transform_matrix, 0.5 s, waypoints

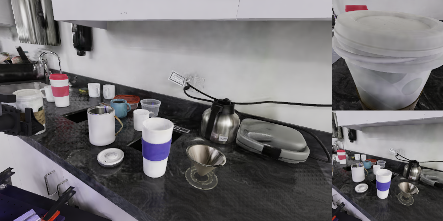R 273 238 23, 92 34 -17, 35 -94 0, 73. Camera 20 -492 348, 83 45 -34, 50 -86 8
matrix: 0.164 0.346 0.924 0.273 0.058 -0.938 0.341 0.238 0.985 -0.002 -0.173 0.023; gripper: 0.073

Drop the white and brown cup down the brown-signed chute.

matrix: 0.163 0.346 0.924 0.273 0.057 -0.938 0.342 0.238 0.985 -0.003 -0.172 0.023; gripper: 0.069
